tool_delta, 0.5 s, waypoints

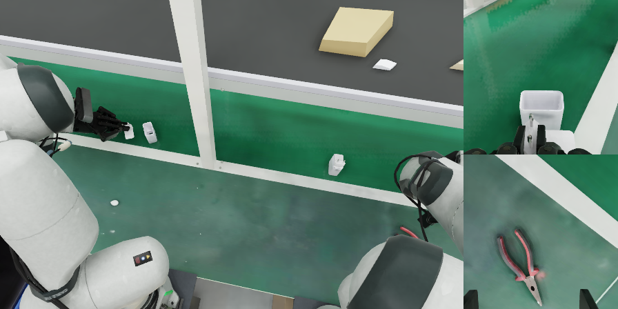R 550 776 221, 19 98 -4, 89 -16 42, 89. L -368 863 561, 75 61 24, 32 -1 -95, 14. Camera 950, 0 89 46, 100 0 0

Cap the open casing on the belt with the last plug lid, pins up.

R500500500499500500501 L503498500502501498486
